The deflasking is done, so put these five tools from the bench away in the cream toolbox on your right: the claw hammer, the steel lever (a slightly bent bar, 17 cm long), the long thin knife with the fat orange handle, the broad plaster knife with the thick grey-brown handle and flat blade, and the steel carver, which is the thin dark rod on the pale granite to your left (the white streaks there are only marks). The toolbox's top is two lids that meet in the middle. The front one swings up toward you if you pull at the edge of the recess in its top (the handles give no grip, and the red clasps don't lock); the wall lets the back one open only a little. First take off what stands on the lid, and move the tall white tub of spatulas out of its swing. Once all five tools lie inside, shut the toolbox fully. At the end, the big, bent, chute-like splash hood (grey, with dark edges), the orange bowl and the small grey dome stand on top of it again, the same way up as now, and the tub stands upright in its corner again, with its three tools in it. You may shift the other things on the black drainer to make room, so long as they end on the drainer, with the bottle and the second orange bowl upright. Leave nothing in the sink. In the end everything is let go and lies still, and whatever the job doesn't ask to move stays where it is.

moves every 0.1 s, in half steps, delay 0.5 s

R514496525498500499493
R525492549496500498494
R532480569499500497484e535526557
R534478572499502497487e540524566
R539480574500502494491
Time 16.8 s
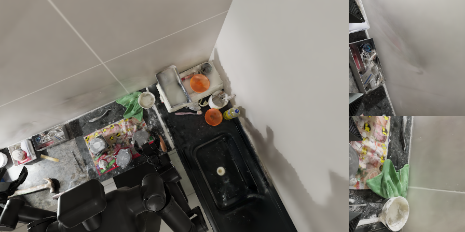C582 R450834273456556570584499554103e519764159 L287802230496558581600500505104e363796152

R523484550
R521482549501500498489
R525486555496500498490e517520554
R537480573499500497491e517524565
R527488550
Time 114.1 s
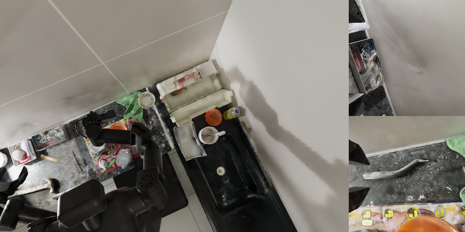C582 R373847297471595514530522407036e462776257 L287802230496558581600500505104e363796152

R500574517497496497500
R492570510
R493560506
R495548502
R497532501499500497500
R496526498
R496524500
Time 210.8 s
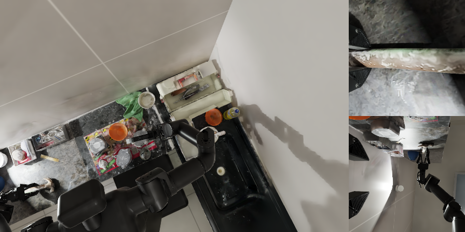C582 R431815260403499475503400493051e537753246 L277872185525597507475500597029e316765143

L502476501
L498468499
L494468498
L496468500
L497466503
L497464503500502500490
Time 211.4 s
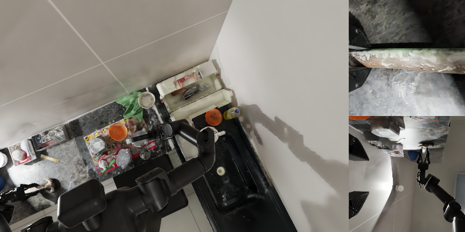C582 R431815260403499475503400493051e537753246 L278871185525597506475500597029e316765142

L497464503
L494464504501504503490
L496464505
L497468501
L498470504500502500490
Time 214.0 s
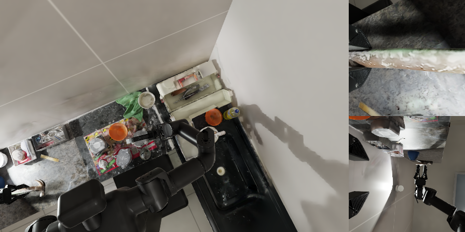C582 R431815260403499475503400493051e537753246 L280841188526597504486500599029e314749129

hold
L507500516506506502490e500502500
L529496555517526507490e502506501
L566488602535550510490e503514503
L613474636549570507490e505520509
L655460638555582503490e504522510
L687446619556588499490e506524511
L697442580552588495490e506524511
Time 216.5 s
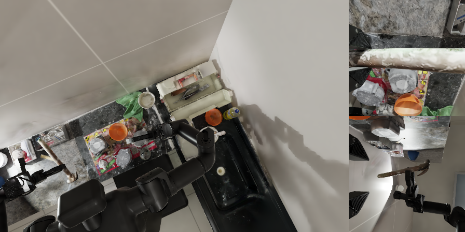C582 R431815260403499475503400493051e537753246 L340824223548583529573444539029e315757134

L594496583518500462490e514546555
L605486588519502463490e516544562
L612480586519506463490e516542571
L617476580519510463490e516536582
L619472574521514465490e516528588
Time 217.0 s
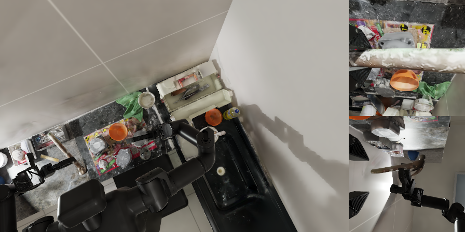C582 R431815260403499475503400493051e537753246 L355827235565566537556425536029e318764140

L616468564521518470490e514520592
L612466554519520475490e514512594
L601466543519520480490e515504590
L592468529518522483490e515498586
L579474517516524487490e514492583
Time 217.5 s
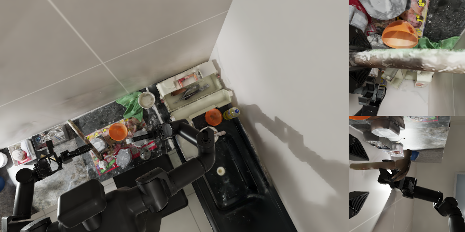C582 R431815260403499475503400493051e537753246 L382824255584534543528406520029e321774156

L566478512515522489490e512488576
L551484508512518492490e511484565
L540488503510516496490e509486551
L528492500507514499490e507488537
L516492502505508498490e505492524
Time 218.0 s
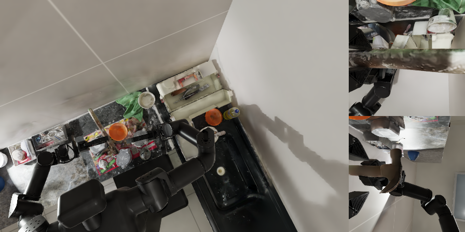C582 R431815260403499475503400493051e537753246 L407817265595510530510400502029e325776177

L506494500e501496509
L503496499
L503496499
L502496501
hold
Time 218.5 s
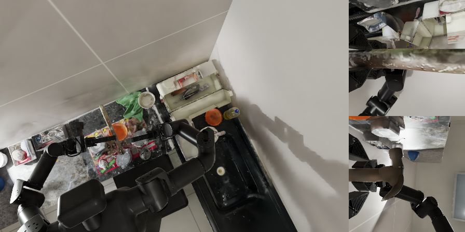C582 R431815260403499475503400493051e537753246 L417815265598503518504400493029e327774190

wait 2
R477500493
R461500489
R456498486
R474498494
R480498496
R480500496
R476498495
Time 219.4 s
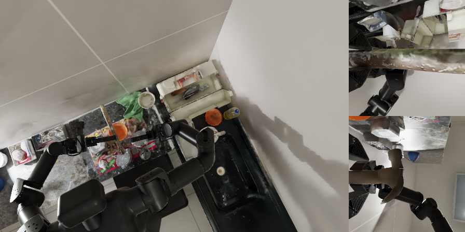C582 R429816259403499475503400493051e537753246 L417815265599502517504400492029e327773191

R481498494
R483498495
R484498496502498501500
R484498496
R486500497
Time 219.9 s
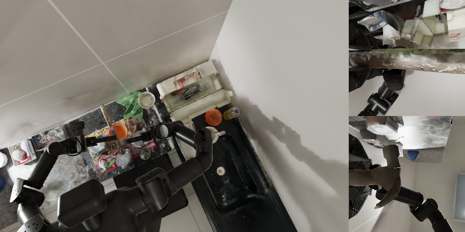C582 R422816257403499475503400493051e535756246 L418814265599502517504400492029e327773191

R493500497500500500460
R496500498500500500460
R498500499500500500460
R498502499500500500472
R498502499500500500472
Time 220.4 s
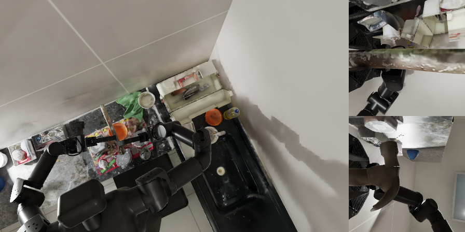C582 R419815257403498475504400492051e533758246 L418814265599502517503400492029e327773191

R498502499500500500472
hold
hold
hold
hold
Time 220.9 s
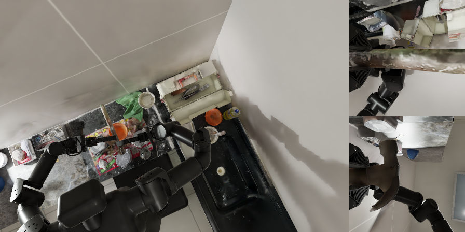C582 R418815256403498475504400492029e533759246 L418815266599502517504400492029e327773191

L500500500500500500526
L500500500500500500526
L500500500500500500524
L498510499498500504510
R500496500 L496512498
R500496500 L496508498
R500496500 L496506498
R500496500 L498504499
R500496500 L498504499
hold
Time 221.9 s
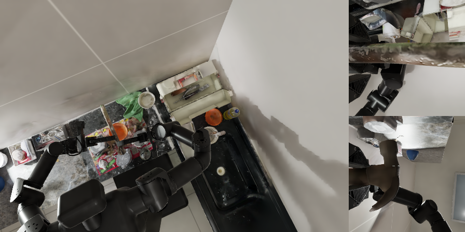C582 R418816256403499475503400492029e533759246 L418813266599501517503400492054e327773191

hold
hold
R525498512
R550498525
R564506539497506490490
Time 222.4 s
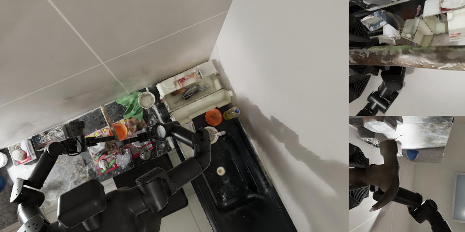C582 R418816256403499475504400492029e533758246 L418814265599502517503400492054e327773191

R564504543495512485490
R547504534496510488490
R546506530494514483490
R551504540491522475490
R538506528495514481490
R538504524494512483490
R548504537490520477490
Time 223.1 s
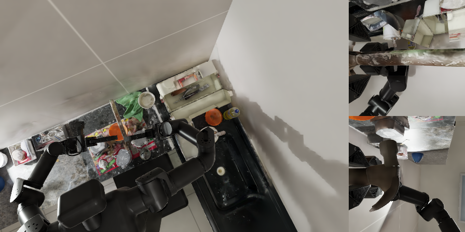C582 R430815263402502479499400495029e537751246 L418814265599502517504400492054e327773191

R540504529494514483490
R538502524494514483490
R547502534490520477490
R539504527494514483490
R540506523492514482490
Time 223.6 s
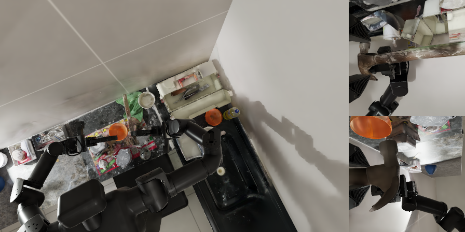C582 R440815272402517494483402503029e543740244 L418814265599502517504400492054e327773191

R549506533488520476490
R541504527495514481490
R538504524494512483490
R549506533488520476490
R541504527494514483490
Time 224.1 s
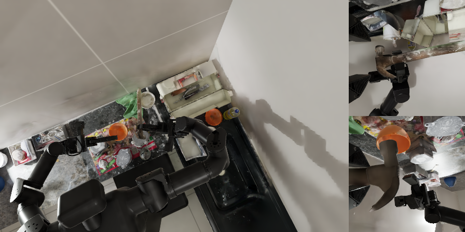C582 R449814280405532507470406513029e546728243 L418814265599502517504400492054e327773191

R538502524494514483490
R549506533488520476490
R566508546489524469490
R561506546490524470490e488450502
R559508546492522473490e487456506
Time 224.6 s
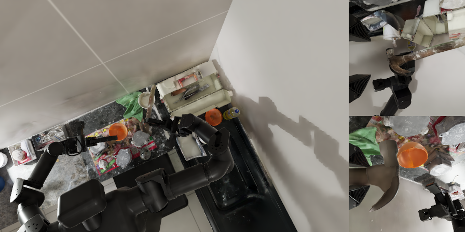C582 R460815289414548519457414526029e547716241 L418814265599502517504400492054e327773191

R560516539488522471490
R562520538488524471490
R561514542490524472490
R561518540488524471490
R560518539490522472490
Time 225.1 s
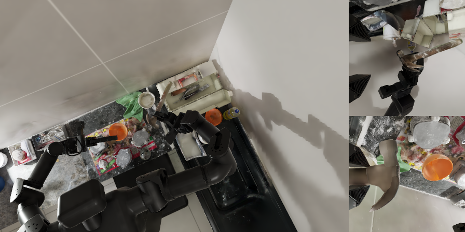C582 R473816299432567529447427544029e546707240 L418814265599502517504400492054e327773191

R557518540490522472490
R557518540490524472490
R558516543489524474490
R560516544489524474490
R560516548490526472490
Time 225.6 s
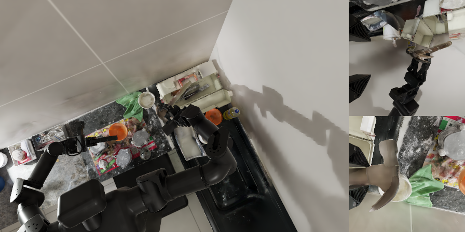C582 R488821310458584533444447564029e545703241 L418814265599502517504400492054e327773191

R558516547490526472490
R549526544492522477490
R542536541495518481490
R526554528496512490490
R511566522497508497490
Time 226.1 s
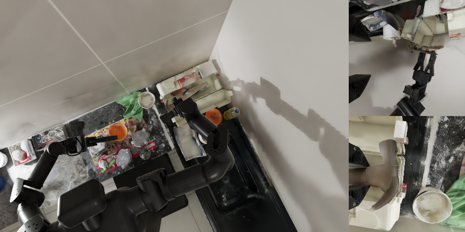C582 R503826319487595529450469580029e545710243 L418814265599502517504400492054e327773191

R507552516499506497490e483584493
R501552518e477578497
R497560523
R495568522
R498540516
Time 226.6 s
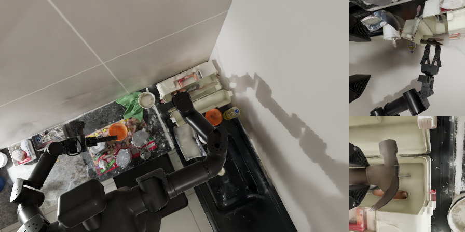C582 R512836327507597523458482589029e544733245 L418814265599502517504400492054e327773191

R498538521
R500544528
R495548524
R497536524503500499490
R501518518
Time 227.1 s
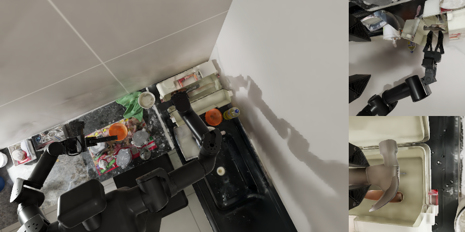C582 R511851331507597523459482590029e537752245 L418814265599502517504400492054e327773191

R505516509503500499490
R505518509504500500490
R507520505504500500490
R507516505
R510516502503500499490
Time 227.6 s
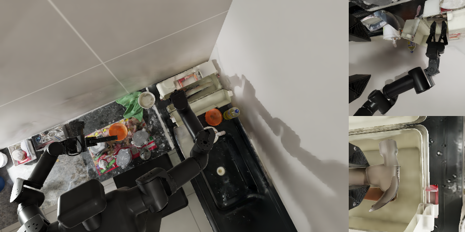C582 R509862336507597523459481589029e530761248 L418814265599502517504400492054e327773191

R507516503
R507516503503500499490
R508514501
R507506503
R508502501
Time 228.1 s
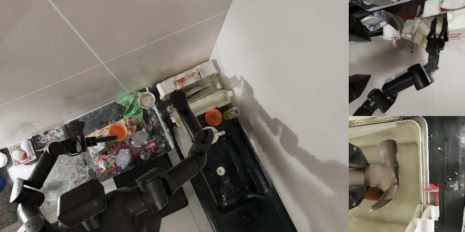C582 R508866337506596527460478589029e528763248 L418814265599502517504400492054e327773191

R507500503
R508500501
R508500501
R508500501
R508500501
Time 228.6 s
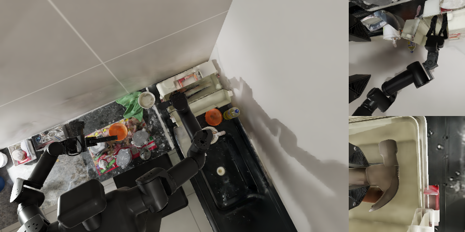C582 R508869338505596528460476588029e527764248 L418814265599502517504400492054e327773191

R506500500
R504500500
hold
hold
hold
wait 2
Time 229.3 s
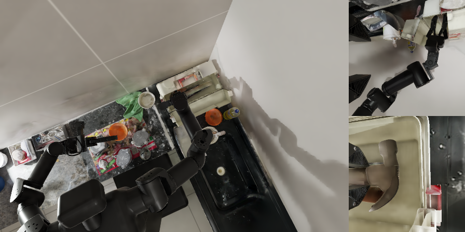C582 R509869338506596529460476588029e527764248 L418814265599502517504400492054e327773191

R501500498502500501514
R501500498502500501512
R498502499502500501510
R494502500
R494502498
R496502498
hold
R500472494498500499500
R502444486
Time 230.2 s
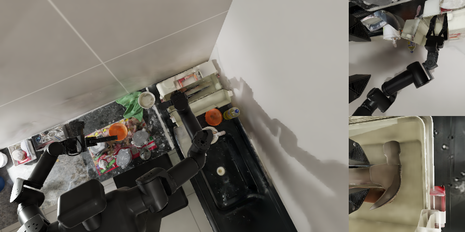C582 R510868338506595529460476588039e528764248 L418814265599502517504400492054e327773191

R504412480494500498500
R506398470493500497500
R504386474494498498500
R505388472493498495500
R511410474496504498500
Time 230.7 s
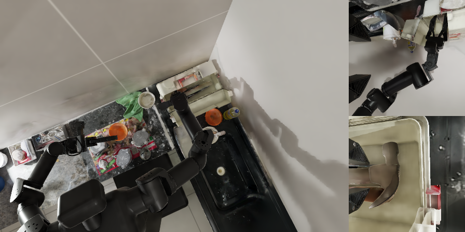C582 R509865337506596529460476588039e530762247 L418814265599502517504400492054e327773191

R514428476500510504500
R526448472505520509493
R534454469507526509493
R544470462505528509490
R550478462505530509493
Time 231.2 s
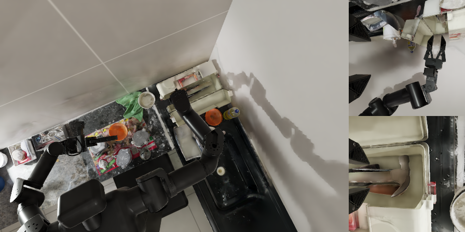C582 R510839331507597524461481590039e541743245 L418814265599502517504400492054e327773191

R547488465506532513492
R539488473509532515494
R540492471508534516492
R538494470508534516494
R540494471508534516492
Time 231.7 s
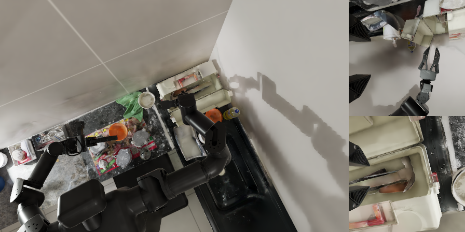C582 R515827325501596528485472595031e544712246 L418814265599502517504400492054e327773191

R534496469508532516495
R538494470508534516493
R537496467508534516495
R539496468510534517493
R537498467508534518495
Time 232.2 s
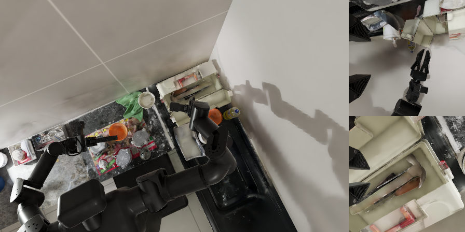C582 R524825317497593536518465592021e544700241 L418814265599502517504400492054e327773191

R537500467508534518495e500486483
R536500469508534516500e502490486
R541510463507534516500
R538514464508534516500
R537518467508534516500
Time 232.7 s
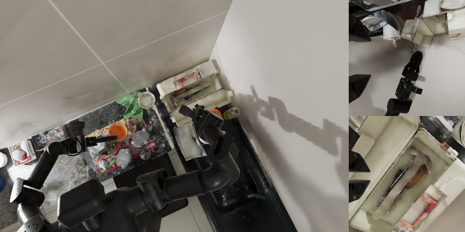C582 R533824310494589545551463578011e545695234 L418814265599502517504400492054e327773191

R536520469507532516500
R525514480504520510500
R521512485505516509495
R520510489505518509495
R520514482503518508500
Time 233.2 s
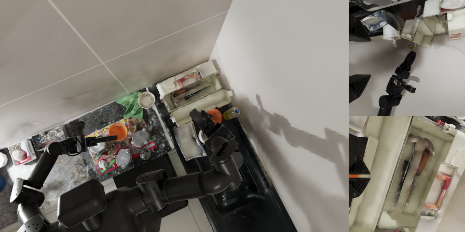C582 R542826303496584554577468555005e546694230 L418814265599502517504400492054e327773191

R515510489504514506500
R512508492502510505500
R511506494502508505500
R511506494502508505500
R510508491502510505500
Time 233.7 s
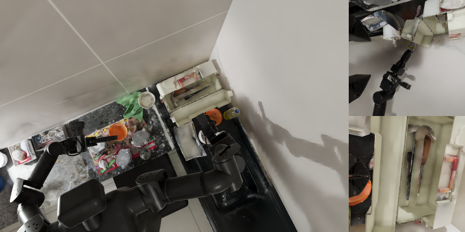C582 R547829298498581559588474539000e548698229 L418814265599502517504400492054e327773191

R508506490502510505500
R507504494501506503500
R504502500
hold
hold
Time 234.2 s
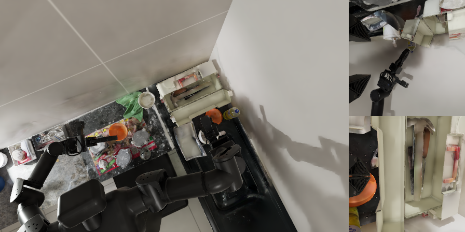C582 R550831296500580561593477530000e549700228 L418814265599502517504400492054e327773191

hold
hold
hold
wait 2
R495518507
R492536514
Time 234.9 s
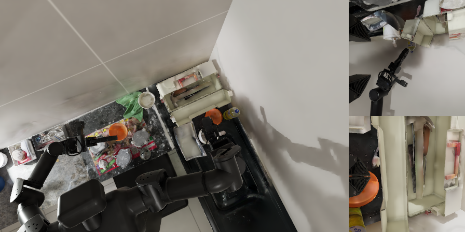C582 R551831295501579561594479527000e549702228 L418814265599502517504400492054e327773191

R487554521
R488560530
R488546523
R492536520
R494538519
R488508525498500499500
R485472533494500498500
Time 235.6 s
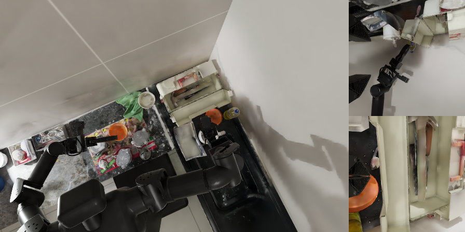C582 R550840298501579561594479526000e550708231 L418814265599502517504400492054e327773191

R479446547494500498500
R472442553493498497500
R466440564493498497500
R461442569493498497500
R458452572491498496500
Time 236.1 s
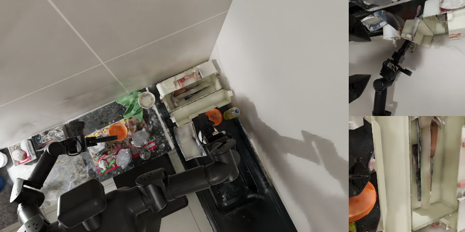C582 R548847302502581559594478527000e550716234 L418814265599502517504400492054e327773191

R457460573489498495500
R459468580489498495500
R463474582487498495500
R461484581487500495500
R460490583487500495500
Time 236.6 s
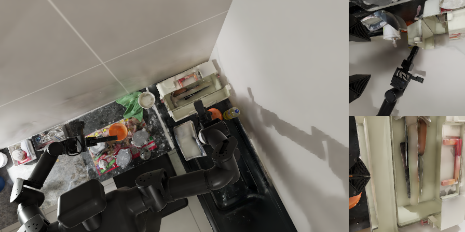C582 R544836313507587549593476528000e549710234 L418814265599502517504400492054e327773191

R459500580485500494500
R457506575484500496500
R465502550491500501500
R468504543493502501500e450548544
R485512537491502496500e439542549
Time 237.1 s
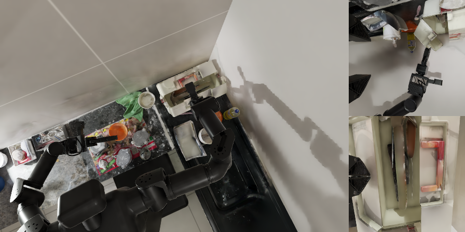C582 R536832329513593535591474533000e546721243 L418814265599502517504400492054e327773191

R467518534489500500500
R479510526492500499500
R485508522494500498500
R491508518494500498500
R490508513
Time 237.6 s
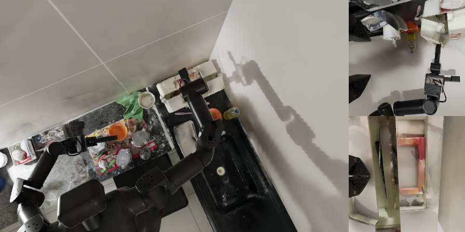C582 R531834342519595524589473536000e533739258 L418814265599502517504400492054e327773191

R493506512496500498500
R495508511494500498500
R491508511
R493506512496500498500
R497504507e476492516
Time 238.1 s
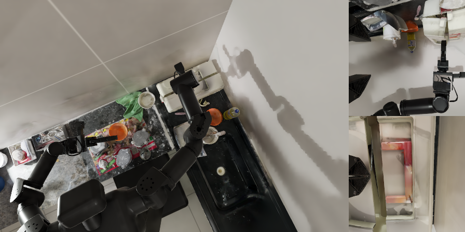C582 R527838347520596518589474538000e521744267 L418814265599502517504400492054e327773191

R497500503
R507496503
R506498502
hold
hold
